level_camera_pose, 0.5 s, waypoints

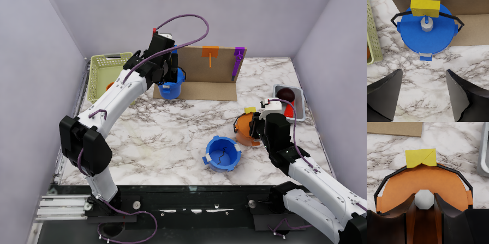R 287 725 403, -3 45 89, 100 -1 3, 26. L -77 604 546, 4 65 76, 100 1 -6, 66. Camera 852, 0 87 49, 100 0 0
R572681351497545589600499503026 L481651387504565576600501494066

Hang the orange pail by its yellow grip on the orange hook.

R573681351500544590600500501056
